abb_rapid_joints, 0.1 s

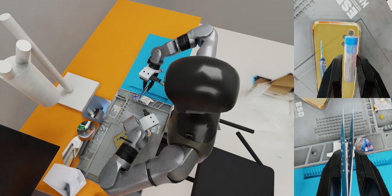R joints -28 -97 39 -25 51 14 44, 205 -152 98, 12 60 -79, 98 -21 -1, 15. L joints -70 48 -77 -48 5 63 -74, 152 42 53, -11 -14 -98, -78 62 -1, 15. Camera 65 201 746, 17 -42 -89, -94 -35 -1
T_ROB_R: MoveAbsJ [-28.4,-97.0,39.4,-25.2,51.4,13.8,44.3], vmax, fine, tool0;
T_ROB_R: g_MoveTo 15.2;
T_ROB_L: MoveAbsJ [-70.0,47.5,-77.0,-47.7,5.1,63.2,-73.9], vmax, fine, tool0;
T_ROB_L: g_MoveTo 15.3;

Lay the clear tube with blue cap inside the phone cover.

T_ROB_R: g_MoveTo 13.0;
T_ROB_L: MoveAbsJ [-70.6,45.3,-79.0,-48.1,5.0,66.7,-72.8], vmax, fine, tool0;
T_ROB_L: g_MoveTo 13.1;
